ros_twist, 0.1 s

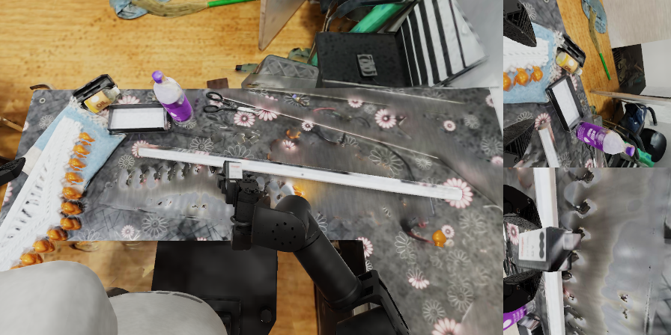R 376 -98 89, 49 23 -84, -6 97 23, 54. L 382 437 254, 75 -34 -57, -40 -92 1, 92. Camera 194 -162 854, 26 1 -96, 4 -100 0

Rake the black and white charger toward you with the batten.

right_twist: {linear: {x: -0.067, y: 0.281, z: -0.011}, angular: {x: -0.13, y: -0.19, z: 0.94}}
right_gripper: {position: 0.013}
left_twist: {linear: {x: 0.000, y: 0.000, z: 0.000}, angular: {x: 0.00, y: 0.00, z: 0.00}}
left_gripper: {position: 0.092}
